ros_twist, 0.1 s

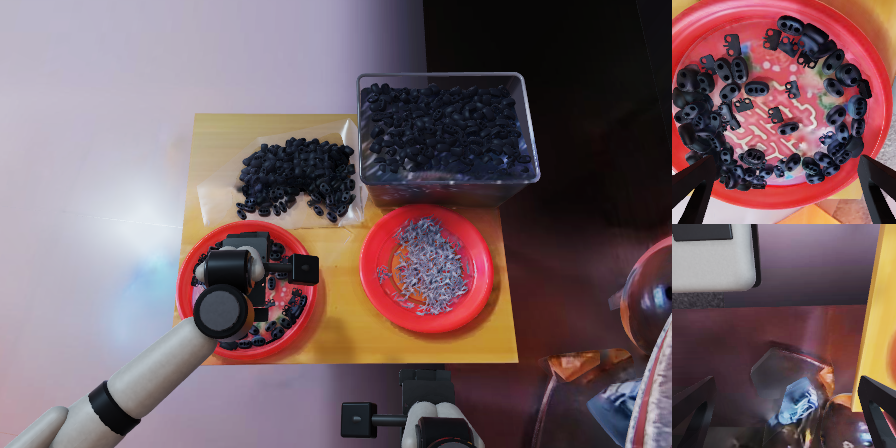R 298 -186 153, -4 -1 -100, 100 -2 -4, 90. L 507 68 106, 1 0 -100, -100 -4 -1, 89. Camera 282 -76 980, 36 1 -93, 2 -100 -1

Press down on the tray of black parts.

right_twist: {linear: {x: 0.000, y: 0.000, z: 0.000}, angular: {x: 0.00, y: 0.00, z: 0.00}}
right_gripper: {position: 0.089}
left_twist: {linear: {x: -0.006, y: -0.007, z: -0.002}, angular: {x: 0.00, y: 0.00, z: 0.00}}
left_gripper: {position: 0.089}
